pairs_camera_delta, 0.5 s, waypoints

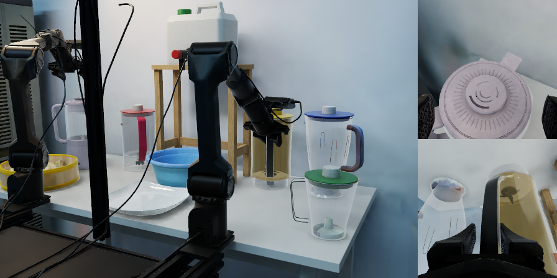R 198 7 1303, 45 59 67, -77 -12 62, 31. L -504 -234 1597, 4 44 90, 100 0 -4, 73. Camera 421, -1 -98 -18

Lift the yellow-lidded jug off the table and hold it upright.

R: position x=+21 y=+3 z=-1 rotation rx=-0.4 ry=+2.2 rz=+0.3 grip=-1 | L: position x=+0 y=+0 z=+0 rotation rx=+0.4 ry=+0.3 rz=-0.3 grip=+1
